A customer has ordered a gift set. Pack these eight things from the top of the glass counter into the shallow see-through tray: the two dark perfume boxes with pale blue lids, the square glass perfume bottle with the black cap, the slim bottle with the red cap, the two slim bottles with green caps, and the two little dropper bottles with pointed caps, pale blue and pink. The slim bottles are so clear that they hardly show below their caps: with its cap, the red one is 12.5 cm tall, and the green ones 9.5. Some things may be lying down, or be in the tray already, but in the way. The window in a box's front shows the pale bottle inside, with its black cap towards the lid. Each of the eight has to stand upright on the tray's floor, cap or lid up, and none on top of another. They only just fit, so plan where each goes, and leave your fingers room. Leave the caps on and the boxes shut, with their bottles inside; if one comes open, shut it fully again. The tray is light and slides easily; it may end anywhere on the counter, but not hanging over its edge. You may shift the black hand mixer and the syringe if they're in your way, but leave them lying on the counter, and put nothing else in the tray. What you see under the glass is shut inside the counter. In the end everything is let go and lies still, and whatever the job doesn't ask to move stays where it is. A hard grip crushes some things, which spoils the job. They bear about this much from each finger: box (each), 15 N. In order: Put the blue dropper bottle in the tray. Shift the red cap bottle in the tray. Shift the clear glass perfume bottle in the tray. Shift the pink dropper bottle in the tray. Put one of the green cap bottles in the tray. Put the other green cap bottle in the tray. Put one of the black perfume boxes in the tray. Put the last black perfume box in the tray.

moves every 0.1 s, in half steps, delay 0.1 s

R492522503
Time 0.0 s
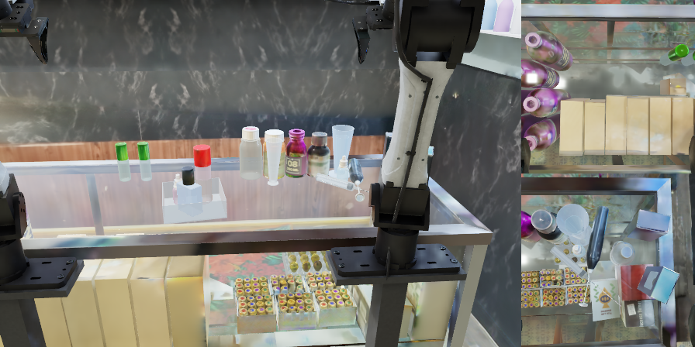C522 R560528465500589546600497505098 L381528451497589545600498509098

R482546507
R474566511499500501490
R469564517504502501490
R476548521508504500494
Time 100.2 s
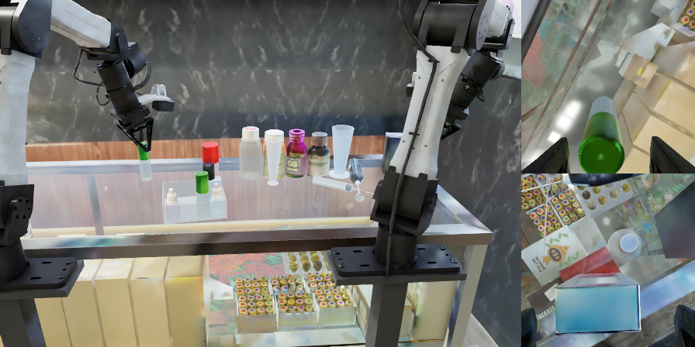C522 R588571467461590518540499591081 L429581481522597512556498417051

L499512507
L499510507
L499508507
L499506507
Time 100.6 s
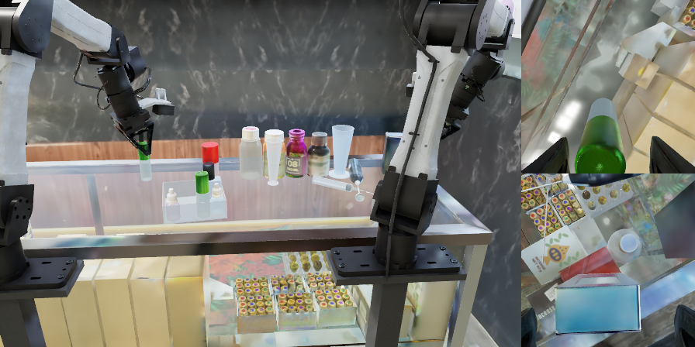C522 R588571467461590518540499591081 L429583481522597513556498417051

L497504506
L499502504
L497500506
L497500506
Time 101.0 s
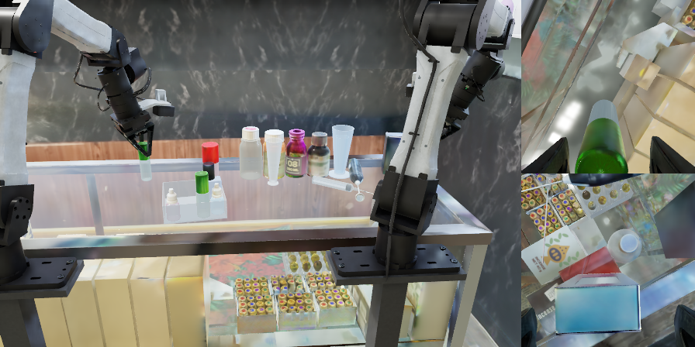C522 R588571467461590518540499591081 L429584481523597513556498417051

L499500504
L497500503
hold
hold
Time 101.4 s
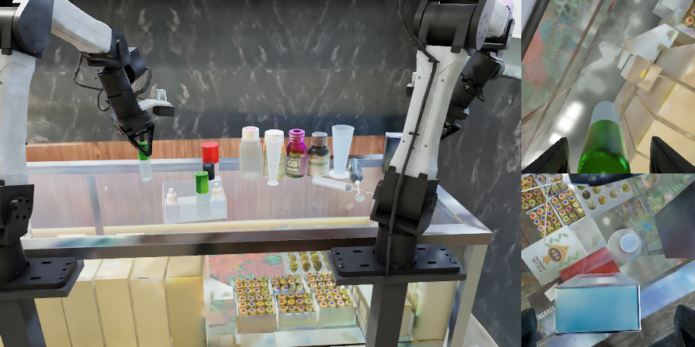C522 R588571467461590518540499591081 L429584482523596514556499417051

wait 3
L499498501499500501495
L500498500499500501495
L499498501499500501489
L499498501500500500489
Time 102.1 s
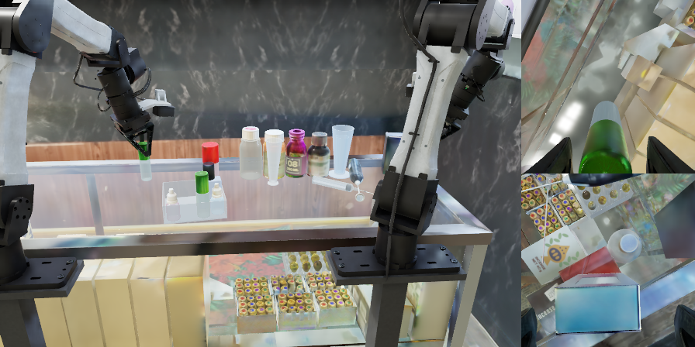C522 R588571467461590518540499591081 L429584482523596514556499417045

L499498501500500500489
L499496501500500500489
L500496500500500500489
L501496501500500500489
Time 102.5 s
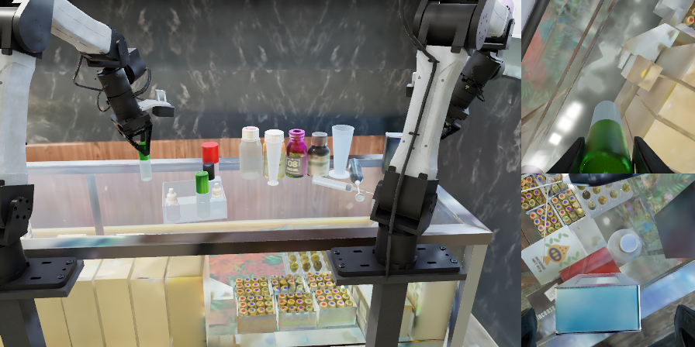C522 R588571467461590518540499591081 L429584482523596514556499417028

L500496503500500500489
L501496504501500501489
L500496503501500501495
L500496500501500501495
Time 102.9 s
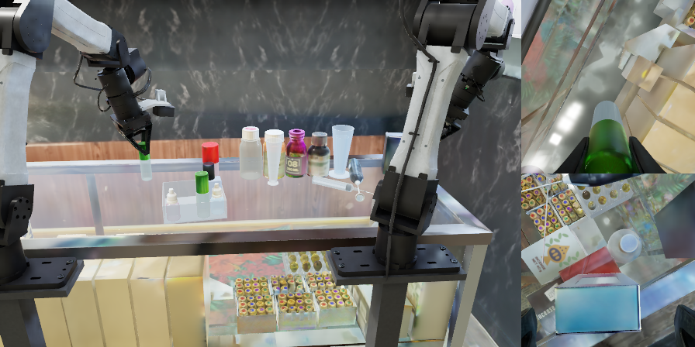C522 R588571467461590518540499591081 L429584482523596514556499417024

L500472500500500500495
L500446500500500500505
L507406484500502500500
L514382460497504500500
